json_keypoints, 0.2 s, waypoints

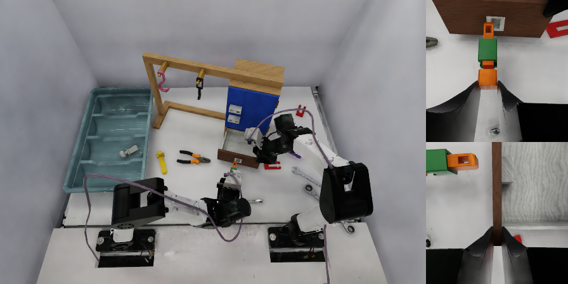R 281 -187 91, 17 61 -78, 96 -28 0, 10. L 188 -76 75, 92 -23 -30, -24 -97 2, 23. Camera -167 10 942, 53 -2 -85, -2 -100 1
{"right": {"points": [260.1, -260.0, 183.9, 266.6, -183.1, 90.8, 295.1, -191.3, 90.7]}, "left": {"points": [76.7, -48.0, 111.5, 182.4, -97.0, 75.5, 192.7, -55.4, 74.6]}}

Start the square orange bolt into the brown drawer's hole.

{"right": {"points": [261.4, -261.0, 184.4, 271.7, -184.9, 91.7, 290.9, -190.4, 91.5]}, "left": {"points": [75.8, -51.0, 103.3, 181.4, -92.4, 62.9, 187.1, -73.2, 63.0]}}
